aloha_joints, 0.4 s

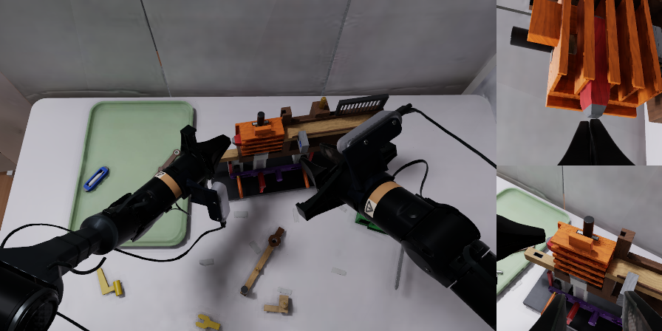R joints 35 70 -57 -11 22 9, 323 -94 323, 71 47 -52, 57 -82 3, 32. L joints -22 105 -46 25 -46 61, 415 54 202, 73 -66 -19, -32 -7 -94, 0. Camera 67 12 864, 41 -1 -91, -1 -100 0
[-0.385, 1.841, -0.803, 0.437, -0.811, 1.066, 0.00, 0.615, 1.223, -0.992, -0.198, 0.386, 0.152, 0.33]

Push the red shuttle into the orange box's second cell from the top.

[-0.449, 1.870, -0.857, 0.362, -0.761, 1.106, 0.00, 0.615, 1.223, -0.992, -0.198, 0.386, 0.152, 0.34]
